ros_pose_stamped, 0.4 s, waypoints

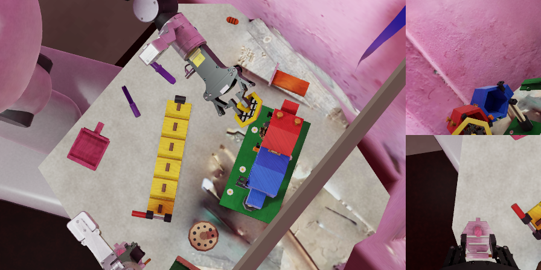R 306 -268 62, -29 18 -94, 53 85 0, 36. L 450 72 187, 83 -55 0, -46 -69 -56, 13. Camera 459 -202 1343, -5 17 -98, 96 29 0
right_pose: {position: {x: 0.3062, y: -0.2683, z: 0.0616}, orientation: {x: -0.273, y: -0.946, z: -0.047, w: 0.168}}
right_gripper: {position: 0.0358}
left_pose: {position: {x: 0.4505, y: 0.0722, z: 0.1875}, orientation: {x: -0.589, y: 0.394, z: -0.706, w: 0.002}}
left_gripper: {position: 0.0127}

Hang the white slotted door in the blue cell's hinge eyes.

right_pose: {position: {x: 0.3063, y: -0.2683, z: 0.0617}, orientation: {x: -0.273, y: -0.946, z: -0.046, w: 0.167}}
right_gripper: {position: 0.0355}
left_pose: {position: {x: 0.4499, y: 0.0670, z: 0.1804}, orientation: {x: -0.509, y: 0.500, z: -0.697, w: 0.073}}
left_gripper: {position: 0.0000}
